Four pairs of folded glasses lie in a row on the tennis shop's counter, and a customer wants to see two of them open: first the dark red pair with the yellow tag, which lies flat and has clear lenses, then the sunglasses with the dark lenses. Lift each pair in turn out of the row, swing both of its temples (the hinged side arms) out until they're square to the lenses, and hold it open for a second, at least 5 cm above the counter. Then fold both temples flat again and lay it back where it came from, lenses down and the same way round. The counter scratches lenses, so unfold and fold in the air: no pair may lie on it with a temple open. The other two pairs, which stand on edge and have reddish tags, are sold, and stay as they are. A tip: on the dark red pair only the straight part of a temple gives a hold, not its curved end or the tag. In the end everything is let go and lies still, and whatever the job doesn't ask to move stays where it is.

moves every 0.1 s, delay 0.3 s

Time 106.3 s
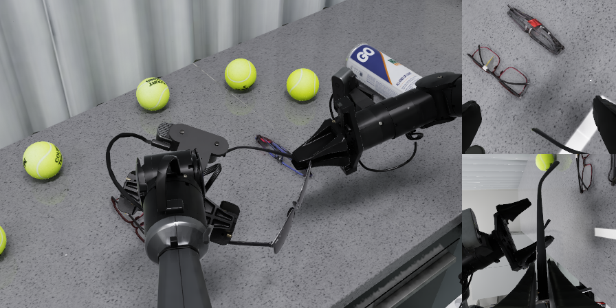C542 R523640407409522464519598512008 L481650391493583555595523477100

L497474499
L496466498
L496462500
L492472488503499499500
L489482476504499498500
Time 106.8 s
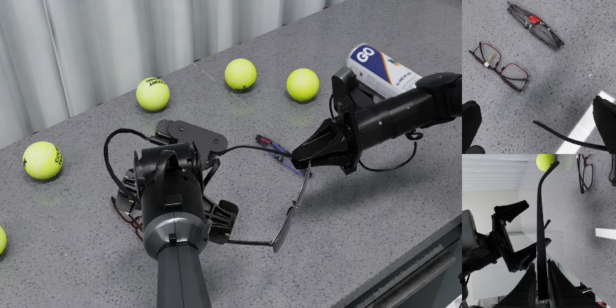C542 R523639408409521464519598511008 L480647390493585553594523476100

L489488470504499498500
L491493469504499498500
L492497470503500498500
L497506484503500498500
L503512498503500497500
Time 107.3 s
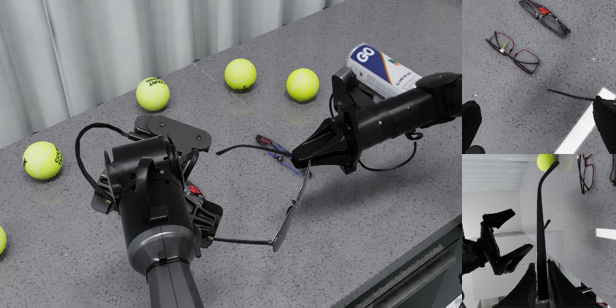C542 R523639408409521464518598511008 L475640382492585553594524476100

L507522509504499497500
L508528514505499497500
L509518519505499497500
L509506521505499498500
L510495533505498498500
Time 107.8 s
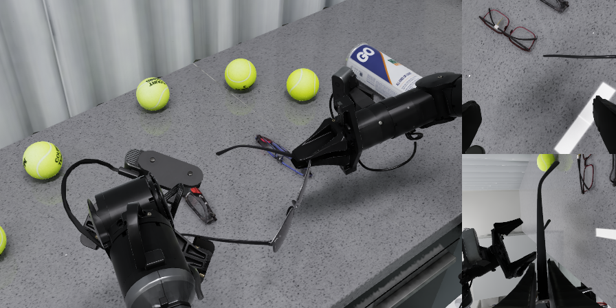C542 R523639408409521464519598511008 L473647372492585552594524475100

L511493544504498497500
L508492538504497497500
L512490539504500494500
L518490542503502491500
L520490542503504490500
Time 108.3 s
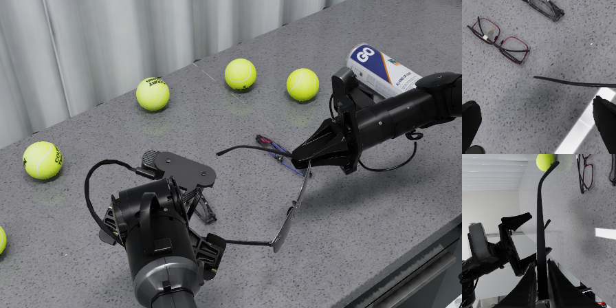C542 R523639408409521464519598511008 L477652380493585552594523474100

L529490539503505488500
L536490535503506487500
L537489532503505488500
L539489525503505488500
L538489519503504489500
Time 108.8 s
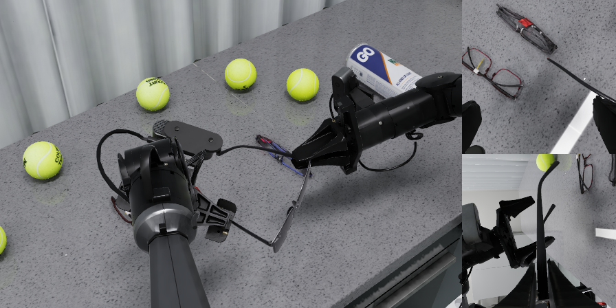C542 R523639408409521464519598511008 L482651393502585552594515470100

L536489515503504489500
L532489513503503490500
L524489510503501491500
L521488508503500493500
L520488506503499494500
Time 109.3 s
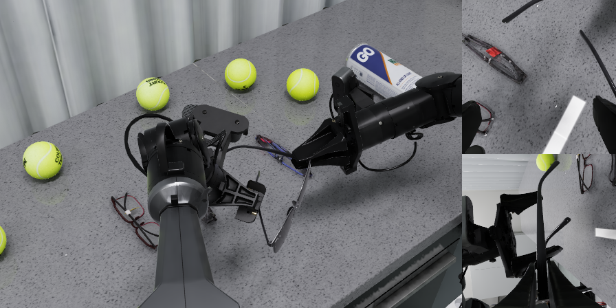C542 R523639408409522464519598511008 L494651400515585551593506463100

L520487506503499495500
L519488505503499495500
L517487505503499496500
L516487505503498496500
L515487506504498496500
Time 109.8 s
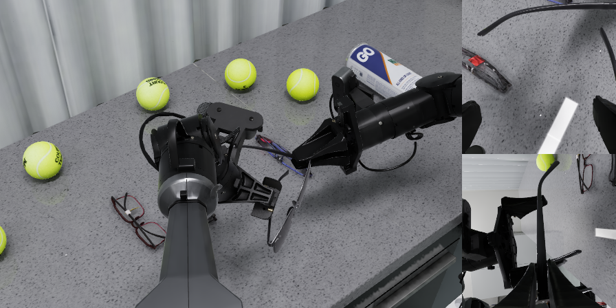C542 R523639408409522464519598511008 L499650401519584550592503461100

L513488506504498496500
L510488506504499496500
L509487506504499495500
L509487506504499495500
L509488506504499495500
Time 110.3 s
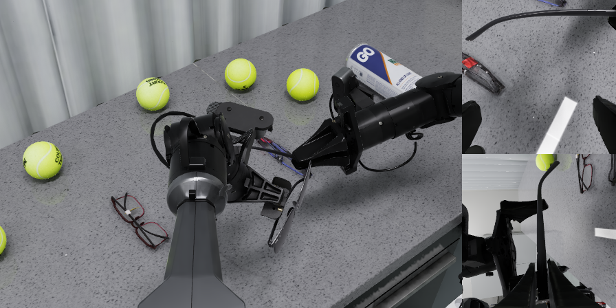C542 R523640408409522464519598511008 L502650401519585550592503461100

L509488506504498495500
L507489505504499496500
L505492504503499497500
L503494502
L502496501
L501498500
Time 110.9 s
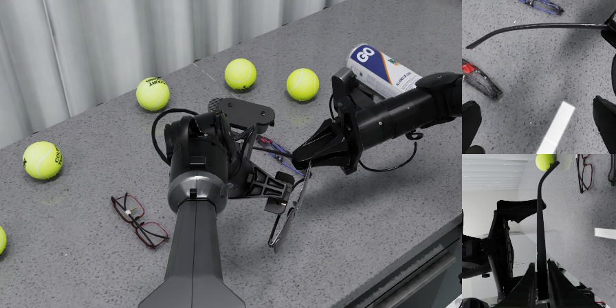C542 R523640408409522464519598511008 L504648402521583552592501462100

hold
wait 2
L493485498
L486470498
L485462495
L486462493
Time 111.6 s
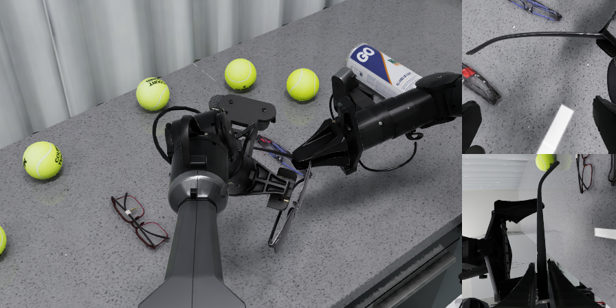C542 R523640408409522464519598511008 L505647403522582553593500462100

L495480482
L502496472
L506507466497499501500
L508512464497499502500
L510513463
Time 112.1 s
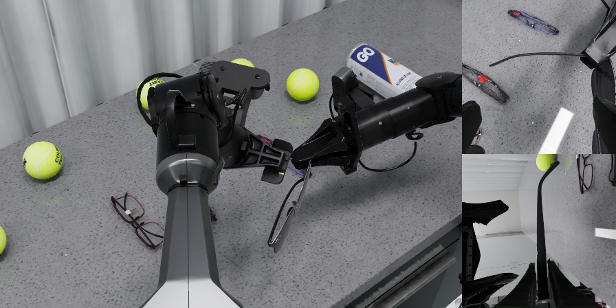C542 R523640408409522464519598511008 L502633400523581555592500462100

L510513463
L506511473
L503522490
L501534503
L495544508
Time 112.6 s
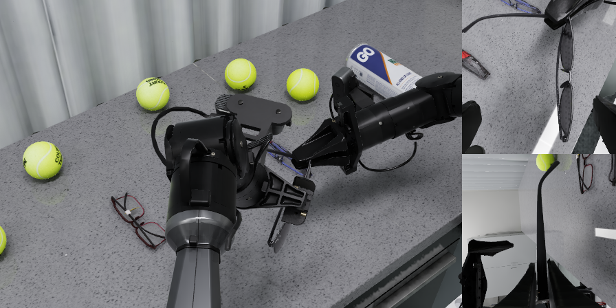C542 R523640408409522464519598511008 L508634384523581554592500462100

L489546508
L475532511500499503500
L463517516500498503500
L464508516500498503500
L465507521500498505500
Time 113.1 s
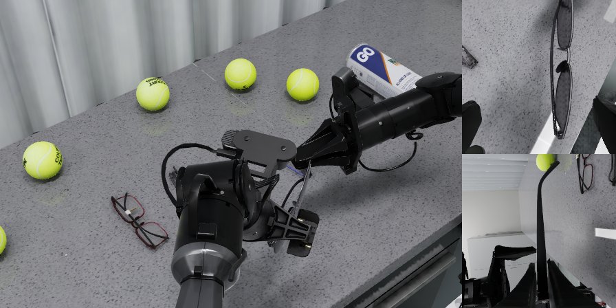C542 R523640408409522464519598511008 L509646382522582553593500462100

L465507526499497506500
L462506531500496506500
L465505536500495506500
L469503540500495507500
L473502541500495507500
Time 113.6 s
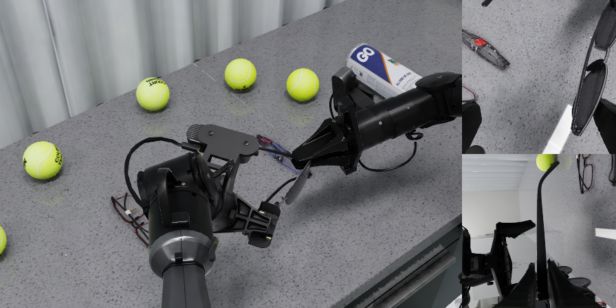C542 R523639408409522464519598511008 L496646389517580557594505465100

L479501539500494507500
L485501534500495506500
L491501529501496505500
L492500524501497504500
L493501519500498504500
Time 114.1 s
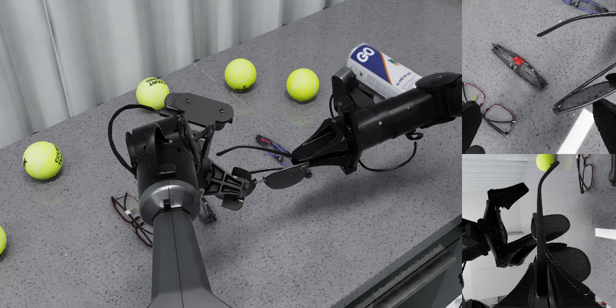C542 R523639408409522464519598511008 L487645402508580559595512471100

L494500516500498504500
L495501513500499504500
L495501511500499503500
L495501511500499503500
L495501511499499503500
